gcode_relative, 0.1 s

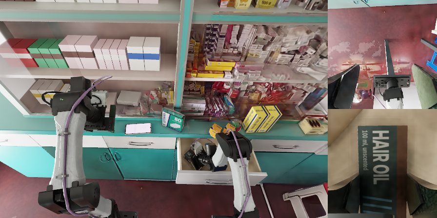R 374 -143 42, 51 51 -69, 71 -71 0, 64. L 276 314 510, 44 -2 -90, -2 -100 1, 87. Camera -100 46 1067, 67 3 -75, 4 -100 0

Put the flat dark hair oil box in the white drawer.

T1 G91 G1 X0.0 Y0.0 Z0.0 A0.0 B0.0 C0.0 S86.5
